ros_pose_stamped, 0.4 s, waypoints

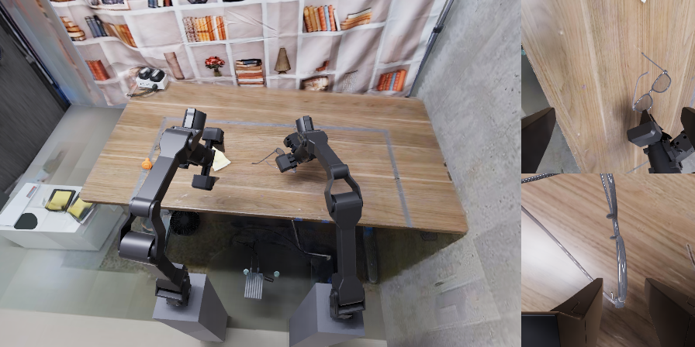R 514 -105 61, 34 18 -92, 51 -86 2, 28. L 356 156 227, 38 -33 -87, 89 -11 43, 84. Camera -168 -2 945, 57 3 -82, 7 -100 1
right_pose: {position: {x: 0.5137, y: -0.1048, z: 0.0607}, orientation: {x: -0.945, y: -0.263, z: -0.190, w: 0.041}}
right_gripper: {position: 0.0279}
left_pose: {position: {x: 0.3563, y: 0.1556, z: 0.2268}, orientation: {x: 0.744, y: 0.616, z: 0.043, w: 0.255}}
left_gripper: {position: 0.0843}

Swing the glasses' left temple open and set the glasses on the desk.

right_pose: {position: {x: 0.5229, y: -0.1017, z: 0.0365}, orientation: {x: -0.945, y: -0.261, z: -0.191, w: 0.040}}
right_gripper: {position: 0.0276}
left_pose: {position: {x: 0.3562, y: 0.1556, z: 0.2269}, orientation: {x: 0.744, y: 0.616, z: 0.044, w: 0.255}}
left_gripper: {position: 0.0859}
